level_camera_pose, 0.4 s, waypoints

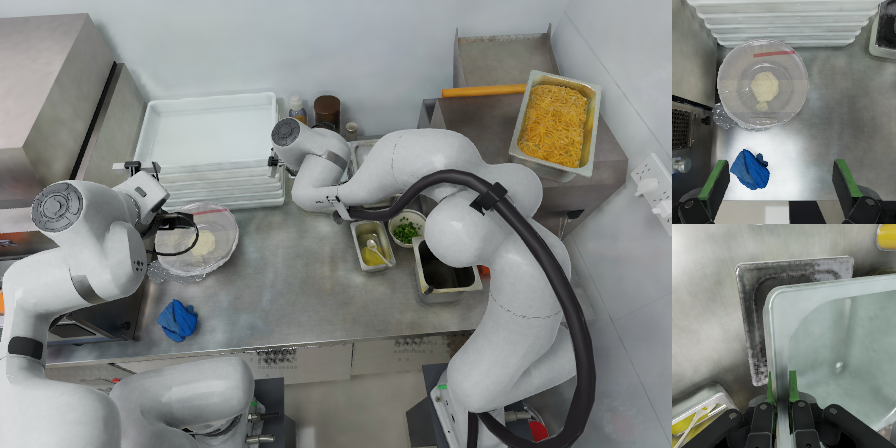R -70 900 717, 15 93 34, 11 -36 93, 12. L -389 704 439, -5 89 46, 100 1 8, 91. Camera 1099, -2 85 53, 100 2 0
R482725429515593534511464593012 L403676360495589546600501508091

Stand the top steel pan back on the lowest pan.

R481724431511592537512462592000
